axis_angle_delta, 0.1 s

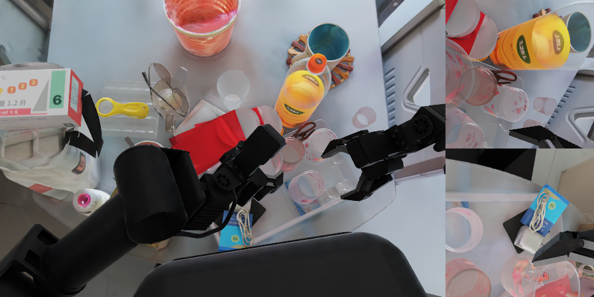R 251 -216 149, -17 55 -82, 97 22 -5, 78. L 296 -79 163, 36 -55 -75, -82 -57 2, 68. Camera 159 20 898, 23 -3 -97, -14 -99 0

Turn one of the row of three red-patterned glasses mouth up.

right position: 0.1 0.4 -0.6; rotation: -0.69 -0.59 0.43 2.3; gripper: 7.9
left position: 0.2 0.4 -1.8; rotation: 1.00 -0.10 0.01 1.5; gripper: 5.4
